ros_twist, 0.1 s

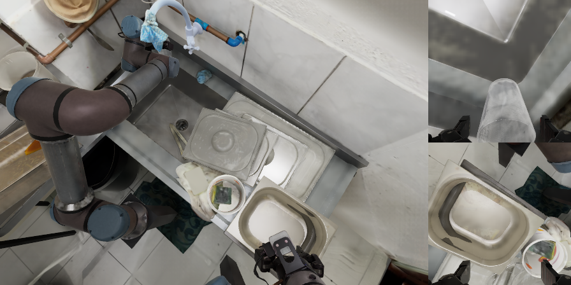R 279 -166 343, 23 15 -96, -54 84 0, 88. L 700 713 95, 44 20 -88, -40 92 0, 88. Camera 251 37 998, 23 18 -96, 61 -79 0

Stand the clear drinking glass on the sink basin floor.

right_twist: {linear: {x: 0.000, y: 0.000, z: 0.000}, angular: {x: 0.00, y: 0.00, z: 0.00}}
right_gripper: {position: 0.088}
left_twist: {linear: {x: 0.018, y: 0.011, z: -0.019}, angular: {x: -0.02, y: 0.03, z: 0.00}}
left_gripper: {position: 0.088}
